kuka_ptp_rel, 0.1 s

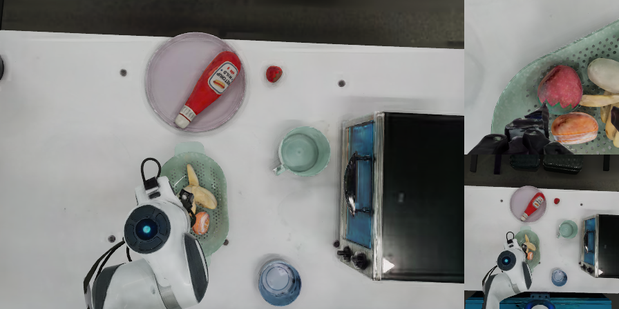R joints 5 7 12 -150 -4 151 -48, 387 118 102, -7 -2 -100, 93 -36 -5, 57. Camera 509 24 1058, 4 -3 -100, 2 -100 3

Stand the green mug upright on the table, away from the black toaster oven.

PTP_REL {A1 -1.12, A2 -0.60, A3 -0.21, A4 1.09, A5 0.15, A6 -1.64, A7 -2.58}
GRIP(57.7)
